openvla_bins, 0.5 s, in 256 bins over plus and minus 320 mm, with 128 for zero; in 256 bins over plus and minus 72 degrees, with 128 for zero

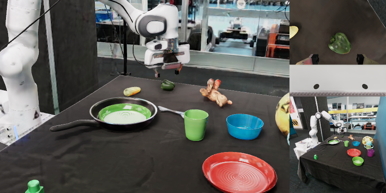R 97 -100 1454, 1 94 35, 91 -15 38, 80. Camera 528, 0 -93 -37

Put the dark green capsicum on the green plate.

128 128 128 128 128 128 255
